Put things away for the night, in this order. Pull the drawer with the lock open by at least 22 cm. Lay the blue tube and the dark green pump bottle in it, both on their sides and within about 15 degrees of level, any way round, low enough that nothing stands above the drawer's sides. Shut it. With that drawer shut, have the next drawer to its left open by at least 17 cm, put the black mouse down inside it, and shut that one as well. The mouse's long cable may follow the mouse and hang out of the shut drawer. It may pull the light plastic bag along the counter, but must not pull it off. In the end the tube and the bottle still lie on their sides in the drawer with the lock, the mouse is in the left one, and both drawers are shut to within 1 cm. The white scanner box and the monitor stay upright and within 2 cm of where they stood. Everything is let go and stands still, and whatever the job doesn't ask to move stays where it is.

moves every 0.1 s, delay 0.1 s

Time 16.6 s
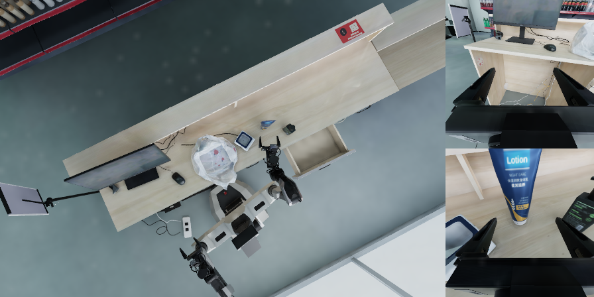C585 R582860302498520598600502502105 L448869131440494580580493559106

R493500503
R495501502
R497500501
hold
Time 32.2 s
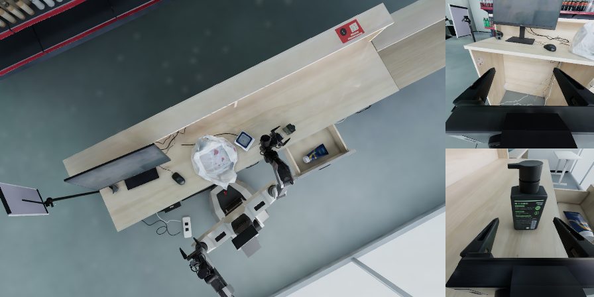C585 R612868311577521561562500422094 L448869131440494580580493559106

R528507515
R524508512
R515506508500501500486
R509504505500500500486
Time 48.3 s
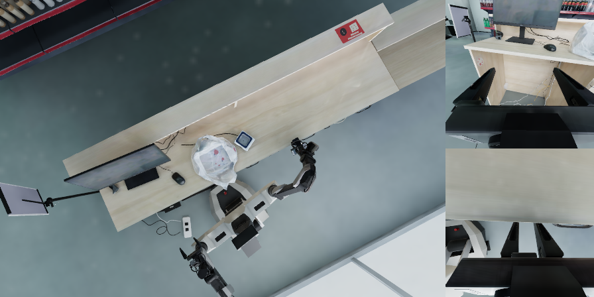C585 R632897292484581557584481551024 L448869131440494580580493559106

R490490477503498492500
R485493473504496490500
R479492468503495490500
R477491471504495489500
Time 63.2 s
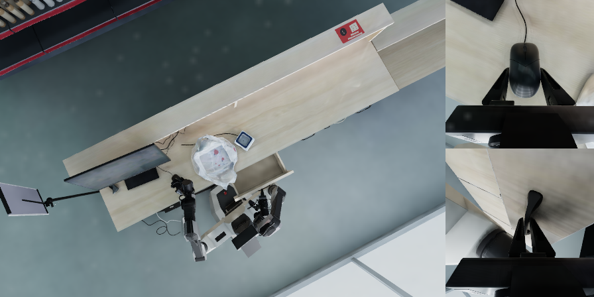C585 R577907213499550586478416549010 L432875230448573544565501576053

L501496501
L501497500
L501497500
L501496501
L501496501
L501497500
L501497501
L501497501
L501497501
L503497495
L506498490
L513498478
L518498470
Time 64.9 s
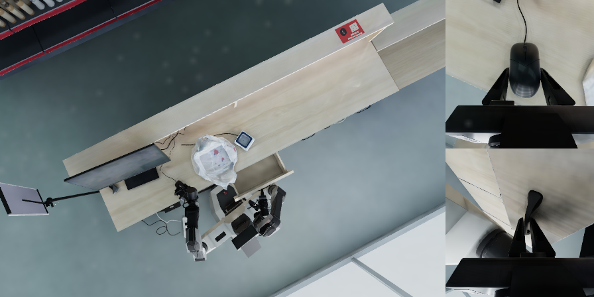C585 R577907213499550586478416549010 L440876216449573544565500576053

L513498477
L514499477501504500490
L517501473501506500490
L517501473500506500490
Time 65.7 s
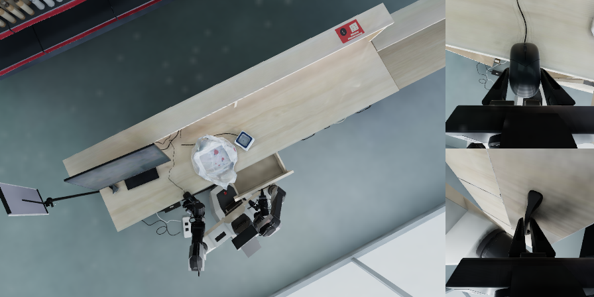C585 R577907213499550586478416549010 L453878198460573555581500559053

L522503480502520500490
L522504480501520500490
L522504481501520500490
L522504481501520500490
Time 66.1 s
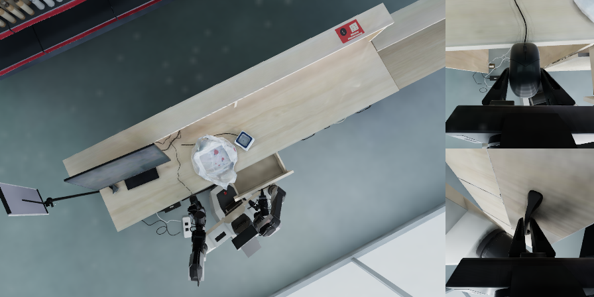C585 R577907213499550587478416549010 L462880191478573565594500533053

L524504484502520500490
L526503487502520500490
L532503494502520500490
L536502501502520500490
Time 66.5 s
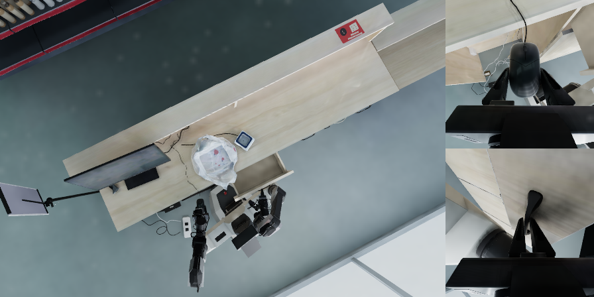C585 R577907213499550587478416549010 L472882186496572569600500505053

L525501503502513500490
L524501506502511499490
L531502509502514500490
L531502509501514500490
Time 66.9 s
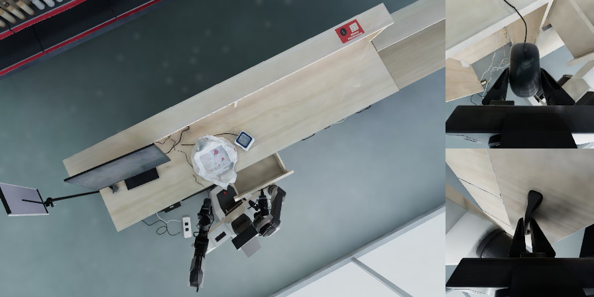C585 R577907213499550587478416549010 L483883188510570570599500486053

L531502509501514500490
L534499511502515499490
L531499510502513499490
L531500512502512499490
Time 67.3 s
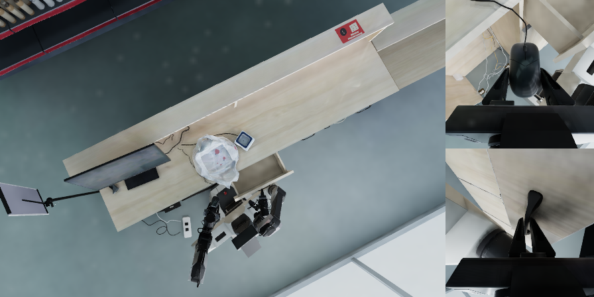C585 R577907213499550587478416549010 L495884191523570568595499468053

L534500514503513499490
L533499514503512500490
L533499515502510500490
L535498517502509499490
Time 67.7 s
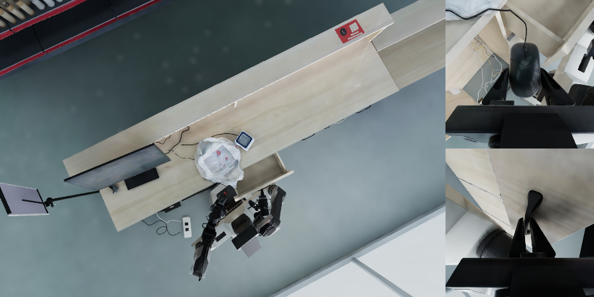C585 R577907213499550587478416549010 L507884196533569565589500454053

L537498519502509498490
L523499512502506499490
L523498512502505499490
L528497516502506499490
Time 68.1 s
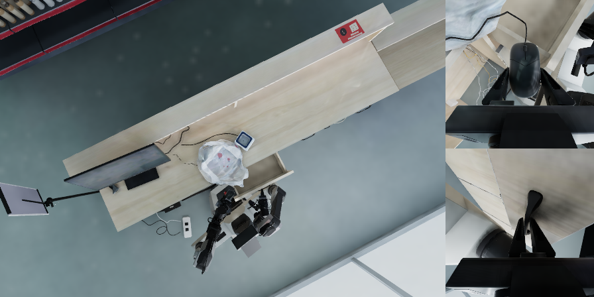C585 R577907213499550587478416549010 L517885201539568562585499447053

L536496520503508499490
L525500514501505500490
L525500515501505499490
L528499519502505499490
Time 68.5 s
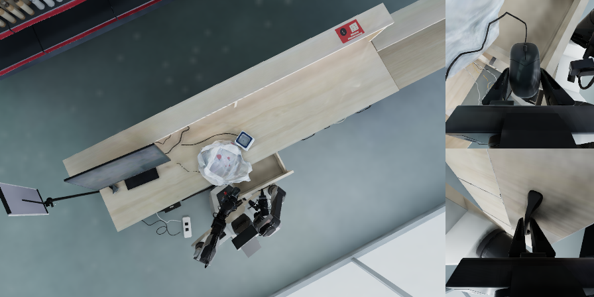C585 R577907213499550587478416549010 L527885207545567560581499441053

L534498523502506499490
L523501515501505500490
L521502517501505500490
L523503522501505500490
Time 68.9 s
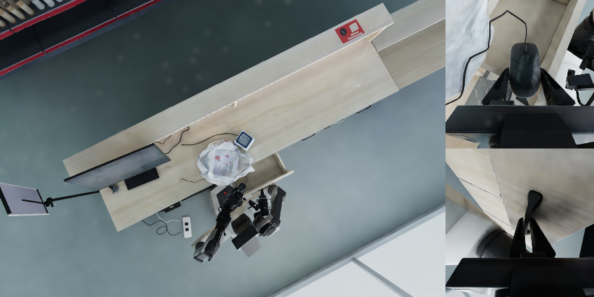C585 R577907213499550587478416549010 L537887214548567557577500436053

L530502528501505499490
L521505518500504500490
L519506519500504500490
L521507523500504500490
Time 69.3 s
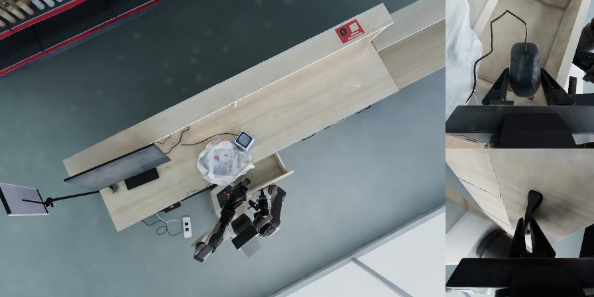C585 R577907213499550587478416549010 L545890222551568553573499432053

L526507529501505500490
L517507517500504501490
L513514514499503501490
L513519516499503501490
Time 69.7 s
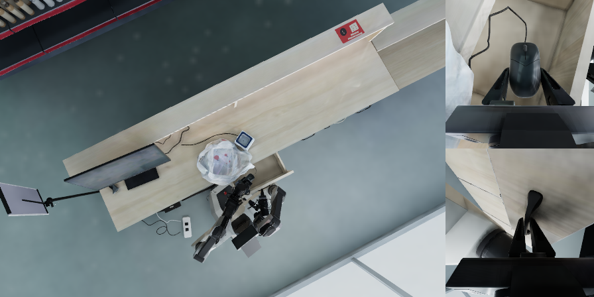C585 R577907213499550587478416549010 L551894230552569550570499428053

L514521519500504501490
L509529513498503502490
L505527508498502502490
L503522505
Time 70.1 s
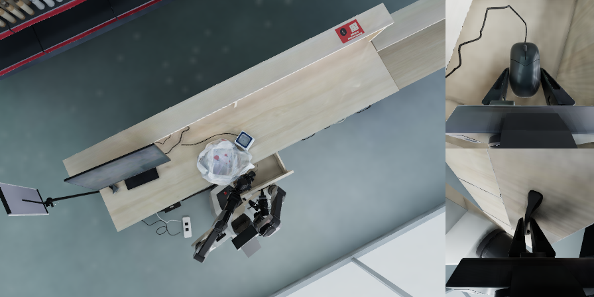C585 R577907213499550587478416549010 L554906235552573545567499426053

L503514504500501501490
L502507503
L502506502
L502506501
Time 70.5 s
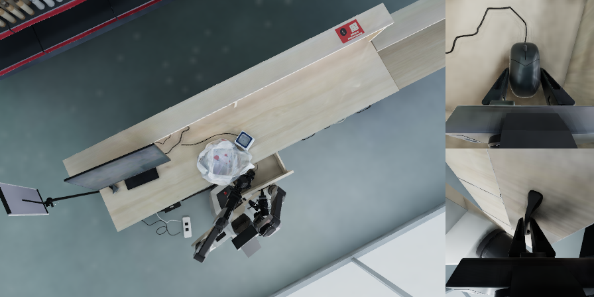C585 R577907213499550587478416549010 L555911236551573545567499425053

L501506501
L501507500
L501507500
L501505500
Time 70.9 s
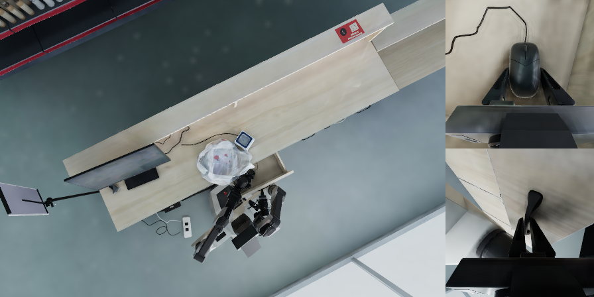C585 R577907213499550587478416549010 L555914236552573545567499425053

L501504500
L502503500
L502502500500500501515
L501501499500500501515
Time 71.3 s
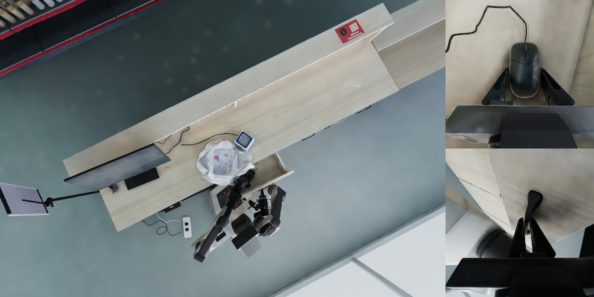C585 R577907213499550587478416549010 L555915236551573545567499425053

L502499499500501500513
L502499499
hold
hold
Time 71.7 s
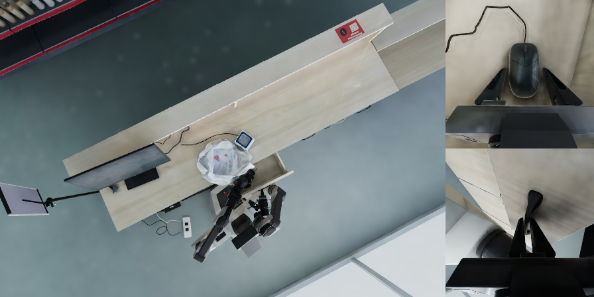C585 R577907213499550587478416549010 L555915236551573545566499425066

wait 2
L501495500
L500489499
L500473499502500499500
L498462497503499498500
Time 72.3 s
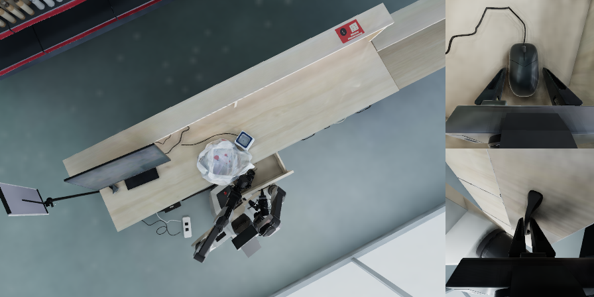C585 R577907213499550587478416549010 L555913235551574544566499425066

L495445492505498495494
L492439487506498494494
L482449476505496496500
L476459470503494497500
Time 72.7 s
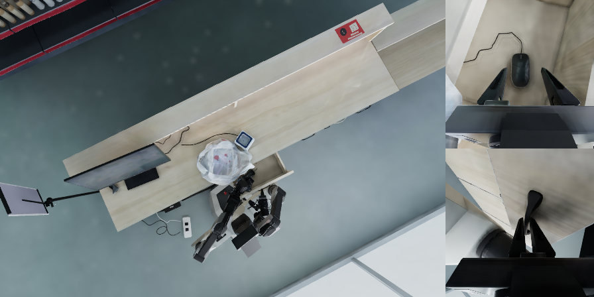C585 R577907213499550587478416549010 L553892231555566551567501426061

L471475468501494498500
L471484471501495499500
L469489473500495500500
L468491474500494500500
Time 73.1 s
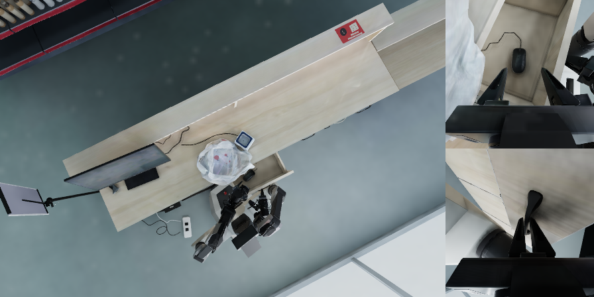C585 R577907213499550587478416549010 L543884219553565555572500431061

L468491476501494499500
L468489475501494499500
L478493484500496500500
L478492485500496500500
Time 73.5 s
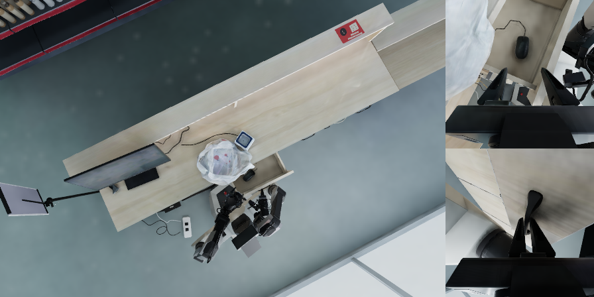C585 R577907213499550587478416549010 L533881210550564558576500435061

L474491483501495499500
L467487478501493499500
L478488486501495499500
L476481485501495499500
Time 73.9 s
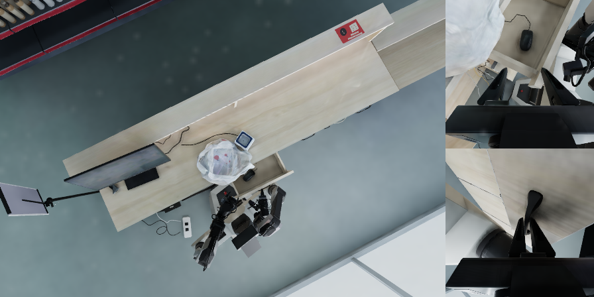C585 R577907213499550587478416549010 L524877204547563562580500440061

L469474481501493499500
L468464480502492499500
L475458485503494499500
L484471491502496499500
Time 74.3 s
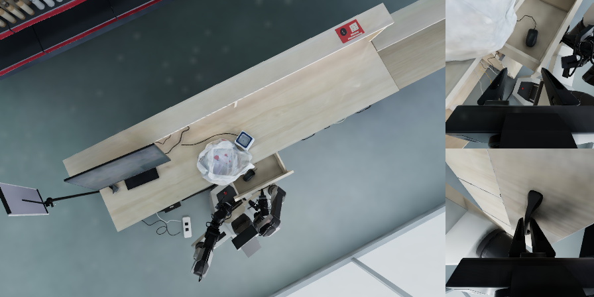C585 R577907213499550587478416549010 L514866197542563565584500446061

L490479497502497499500
L494491498
L496495500
L497498501
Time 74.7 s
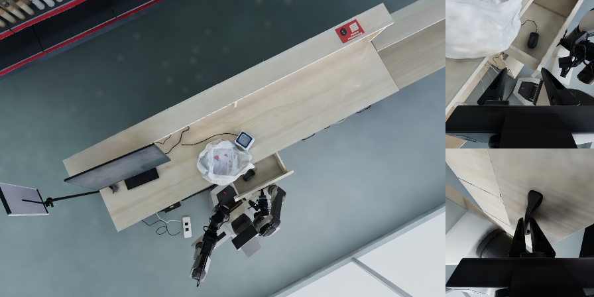C585 R577907213499550587478416549010 L512862196541562567585500447061

L498498501
L498498500
L498498500
L498498500
L498498501
L498498501
L498499500
L498499500
L498499500
L498499501
L498500501
R498499505 L498500500
R496499510
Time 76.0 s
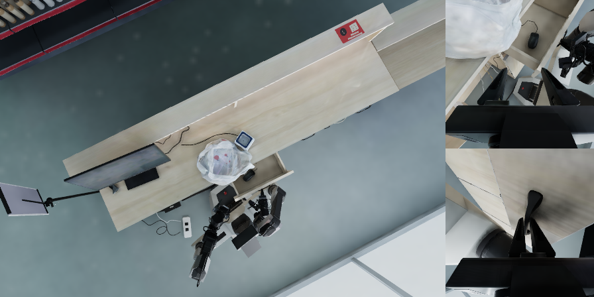C585 R577907213499550587477416549010 L512862196541562567585500447061

R490499523 L498499501
R485499532 L498499501
R489499524 L498499500
R489499524500502502491
